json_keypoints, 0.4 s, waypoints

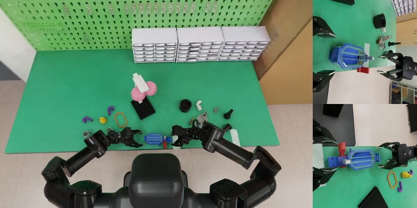R 361 -102 93, 4 62 -78, 100 -6 1, 52. L 376 86 53, 12 -85 -51, -99 -14 1, 72. Camera 28 -7 1248, 45 0 -89, 0 -100 0
{"right": {"points": [355.6, -176.4, 187.3, 325.0, -99.7, 93.1, 396.8, -104.1, 93.6]}, "left": {"points": [362.5, 188.4, 113.3, 331.0, 79.4, 53.1, 421.8, 92.4, 51.9]}}

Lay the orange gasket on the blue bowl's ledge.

{"right": {"points": [384.8, -197.9, 140.8, 346.3, -118.7, 51.5, 419.5, -117.1, 51.3]}, "left": {"points": [338.6, 200.2, 123.6, 329.4, 87.5, 62.5, 415.4, 120.3, 58.5]}}
